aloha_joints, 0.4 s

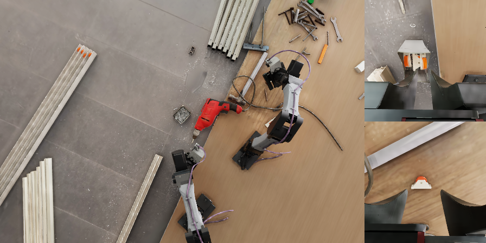R joints -71 108 76 -38 -21 -54, 162 -599 58, 43 -17 -89, -25 -97 7, 70. L joints -34 88 65 -58 18 49, 211 54 106, -4 -34 -94, -99 -8 7, 24. Camera 340 -57 1449, 3 -3 -100, -75 -66 0
[-0.598, 1.527, 1.130, -1.012, 0.309, 0.849, 0.28, -1.235, 1.893, 1.325, -0.669, -0.359, -0.937, 0.80]

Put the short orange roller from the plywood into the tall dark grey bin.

[-0.594, 1.322, 1.133, -1.019, 0.310, 0.853, 0.26, -1.238, 1.955, 1.324, -0.659, -0.355, -0.916, 0.81]
